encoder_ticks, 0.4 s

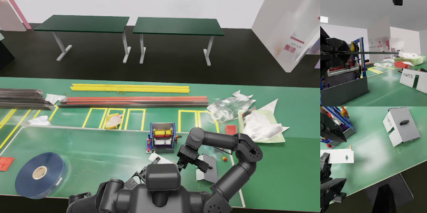R joints -120 -49 97 -130 1 -71 68, 216 -114 340, 4 9 -100, -89 45 1, 88. L joints 9 57 -59 -135 -76 31 10, 315 23 208, 77 -64 -2, 4 8 -100, 5. Camera -105 0 1324, 64 2 -77, 4 -100 1
683,1488,3150,570,2063,1238,2823,88,2151,2702,1378,511,1188,2401,2166,5

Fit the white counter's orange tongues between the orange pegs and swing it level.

664,1472,3147,564,2055,1205,2826,87,2151,2702,1378,511,1188,2401,2166,0
